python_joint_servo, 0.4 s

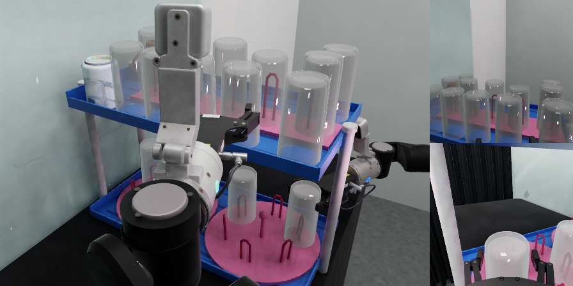R joints -20 36 -13 -107 30 -12 46, 328 -66 139, 43 90 1, 90 -43 0, 71. L joints 2 62 -20 -111 -69 27 -56, 397 181 421, 34 -94 0, -94 -34 0, 71. Camera 165 589 631, 44 -75 -49, -86 -50 0
right.servo_j([-0.342, 0.634, -0.222, -1.860, 0.523, -0.206, 0.805])
right.gripper.move(0.071)
left.servo_j([0.033, 1.086, -0.356, -1.935, -1.196, 0.477, -0.978])
left.gripper.move(0.071)

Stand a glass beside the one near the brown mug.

right.servo_j([-0.351, 0.636, -0.220, -1.873, 0.514, -0.198, 0.789])
right.gripper.move(0.043)
